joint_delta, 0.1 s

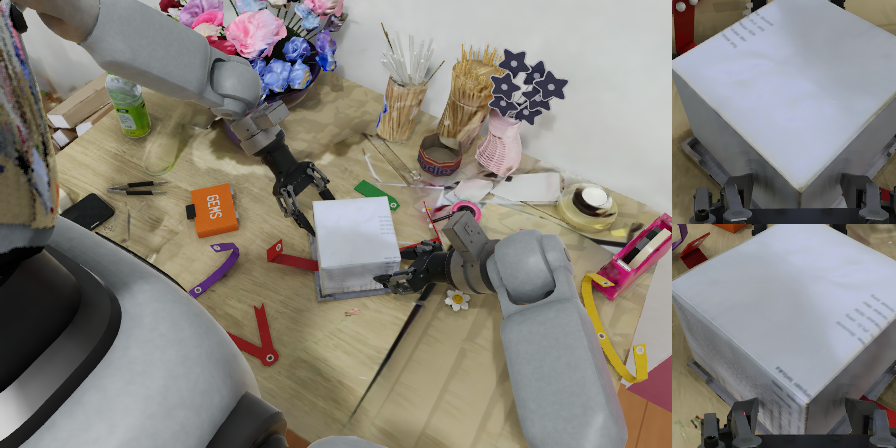R joints -39 49 -12 95 9 -28 -60, 442 -52 66, 10 69 -71, 99 -14 0, 61. L joints 150 51 -66 -79 -67 -17 42, 465 91 66, -9 -70 -71, -99 13 0, 62. Camera -14 -225 848, 50 31 -81, 52 -85 0

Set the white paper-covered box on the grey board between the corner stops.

R500504500499501502501499 L498504505499496495498498
